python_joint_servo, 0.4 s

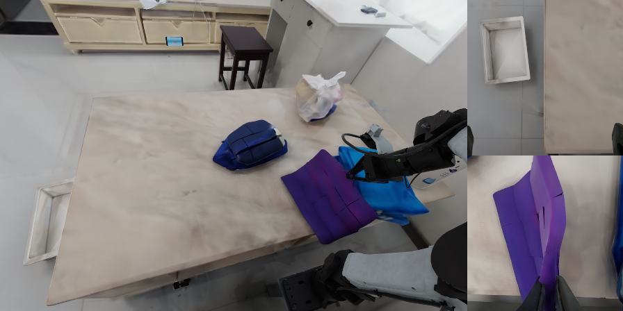R joints -48 82 67 -71 -22 -37, 217 -437 593, 32 19 -93, -13 -96 -24, 9. L joints 14 77 98 -84 7 11, 275 336 756, 47 0 -88, 2 -100 1, 98. Camera 55 -1 1011, 54 -24 -80, -25 -96 12
right.servo_j([-0.831, 1.437, 1.174, -1.231, -0.376, -0.651])
right.gripper.move(0.009)
left.servo_j([0.237, 1.343, 1.714, -1.461, 0.116, 0.185])
left.gripper.move(0.098)

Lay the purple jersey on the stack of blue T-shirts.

right.servo_j([-0.915, 1.572, 1.425, -1.247, -0.320, -0.668])
right.gripper.move(0.000)
